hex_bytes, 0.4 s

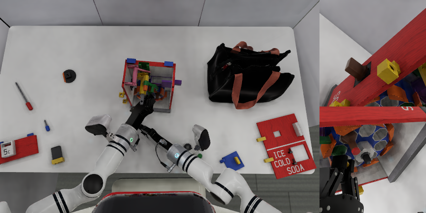R -57 811 126, -70 45 55, 27 88 -38, 23. L -39 751 224, 41 37 83, 72 -69 -5, 10. Camera 866, 0 97 25, 100 0 0

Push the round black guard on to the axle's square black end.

8008008008008008009958048038038008008009B1
